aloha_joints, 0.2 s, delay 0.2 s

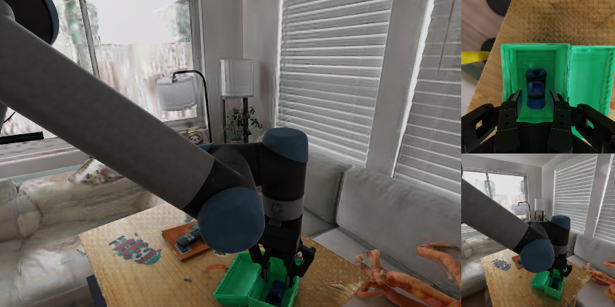R joints -206 -61 99 -128 -90 119, 612 -149 60, -1 0 -100, -58 81 0, 36. Camera 322 -485 488, 45 82 -35, 87 -49 -2
[-3.595, -1.056, 1.725, -2.236, -1.572, 2.069, 0.42]

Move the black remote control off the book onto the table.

[-3.587, -1.099, 1.716, -2.184, -1.572, 2.082, 0.42]
